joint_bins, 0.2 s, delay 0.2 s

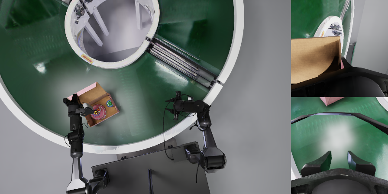R joints -8 97 -63 47 64 78, 341 -216 126, 23 63 -74, 94 -34 -1, 37. L joints -3 100 -69 -7 -3 90, 519 263 215, 94 -14 -30, 32 10 94, 3. Camera 380 -85 1189, 4 -2 -100, -26 -97 1

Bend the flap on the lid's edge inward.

128 128 128 128 128 128 115 127 128 131 130 121 126 0
